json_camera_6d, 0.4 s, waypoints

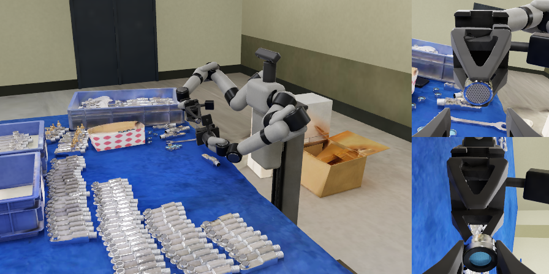R -35 -78 1885, 32 55 -77, -7 -79 -60, 22. L -21 -51 1853, -34 -55 77, 94 -27 22, 39. Camera 780, 0 -94 -34
{"right": {"position": [-0.035, -0.078, 1.885], "rotation": [0.943, -0.253, 0.216, -0.075, -0.795, -0.602], "gripper": 0.022}, "left": {"position": [-0.021, -0.051, 1.853], "rotation": [-0.082, -0.793, -0.604, 0.938, -0.267, 0.223], "gripper": 0.039}}

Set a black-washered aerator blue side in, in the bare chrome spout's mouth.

{"right": {"position": [-0.035, -0.077, 1.885], "rotation": [0.943, -0.252, 0.216, -0.075, -0.795, -0.603], "gripper": 0.011}, "left": {"position": [-0.020, -0.054, 1.856], "rotation": [-0.083, -0.790, -0.607, 0.939, -0.267, 0.219], "gripper": 0.040}}
